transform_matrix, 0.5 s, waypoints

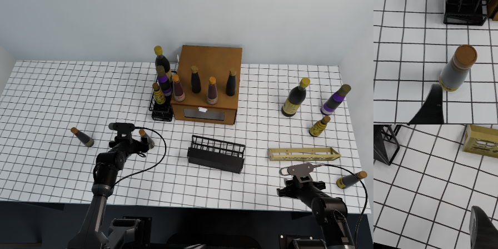R 205 -252 178, 49 14 -86, 26 -97 -1, 24. L 310 308 204, 64 -1 -77, 0 -100 1, 68. Camera -6 2 1029, 42 13 -90, 11 -99 -10
right matrix: 0.829 0.261 0.495 0.205 0.218 -0.965 0.144 -0.252 0.515 -0.011 -0.857 0.178; gripper: 0.024
left matrix: 0.771 0.000 0.637 0.310 0.005 -1.000 -0.006 0.308 0.637 0.008 -0.771 0.204; gripper: 0.068

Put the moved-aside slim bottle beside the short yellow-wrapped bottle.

right matrix: 0.829 0.262 0.495 0.205 0.219 -0.965 0.144 -0.252 0.515 -0.011 -0.857 0.178
left matrix: 0.778 0.013 0.629 0.308 0.009 -1.000 0.010 0.310 0.629 -0.002 -0.778 0.195; gripper: 0.070
